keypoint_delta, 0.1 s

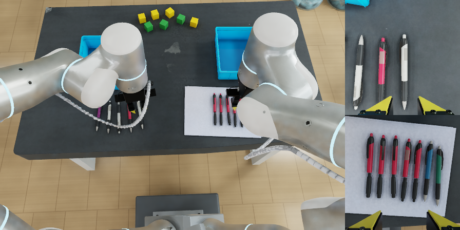R 252 825 374, 0 100 0, 100 0 4, 44. L -110 875 385, 0 100 0, 98 0 19, 23. Camera 967, 1 92 38, 100 -1 0

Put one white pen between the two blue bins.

R500500500496500499505500500 L498525512503500501495500499
